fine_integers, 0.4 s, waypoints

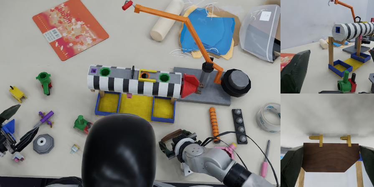R 248 -116 23, 62 33 -71, -47 89 0, 69. L 222 275 192, 70 -68 21, -70 -72 0, 81. Camera -101 -28 893, 50 1 -87, 3 -100 0
24836,-11582,2312,-5662,23025,2384,6947,22195,27493,19220,15545,-6361,19166,8071

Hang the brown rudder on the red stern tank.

24363,-11684,4621,-5478,23132,2484,6299,22198,27484,19218,15543,-6357,19161,8176
